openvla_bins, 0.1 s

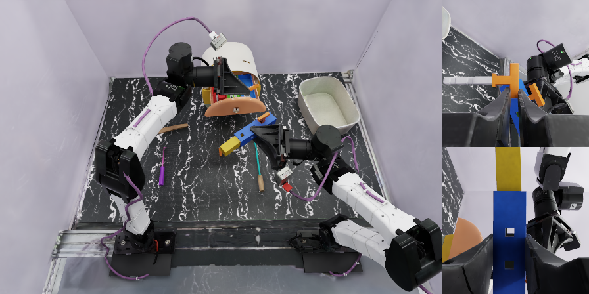R 93 -33 754, -100 -7 4, 0 -48 -88, 32. L 71 -162 754, 100 -1 -2, -2 23 -97, 10. Camera 951, -3 -50 -86

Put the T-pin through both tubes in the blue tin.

128 128 128 128 128 128 0 130 123 137 142 128 130 0
